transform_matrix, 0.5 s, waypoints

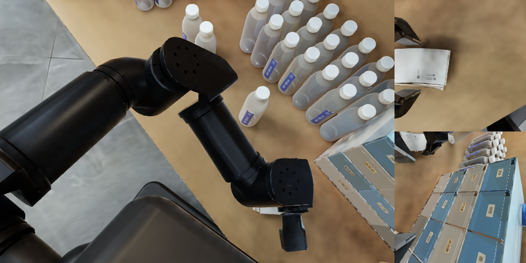R 261 -333 205, 79 21 -58, 27 -96 2, 107. L 293 -105 27, -1 0 -100, -65 76 1, 75. Camera 158 32 806, 19 14 -97, 58 -81 0
right matrix: 0.551 0.268 0.790 0.261 0.167 -0.963 0.210 -0.333 0.818 0.016 -0.576 0.205; gripper: 0.107
left matrix: -0.763 -0.646 -0.007 0.293 -0.647 0.763 0.003 -0.105 0.003 0.007 -1.000 0.027; gripper: 0.075

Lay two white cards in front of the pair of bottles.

left matrix: -0.764 -0.646 -0.008 0.292 -0.646 0.764 -0.001 -0.105 0.006 0.004 -1.000 0.026; gripper: 0.067
